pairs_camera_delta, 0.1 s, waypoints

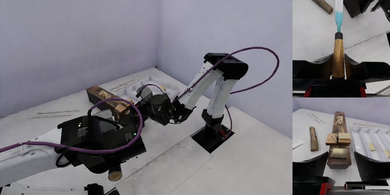R -54 58 774, -73 -29 62, 66 -52 54, 85. L -106 187 523, -9 12 99, 96 -24 11, 33. Camera 633, 0 -80 -60

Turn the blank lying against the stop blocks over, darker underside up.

R: position x=+17 y=-1 z=-7 rotation rx=-12.4 ry=+10.7 rz=-9.3 grip=+1 | L: position x=-1 y=-1 z=+0 rotation rx=+0.0 ry=-0.1 rz=+0.1 grip=-11
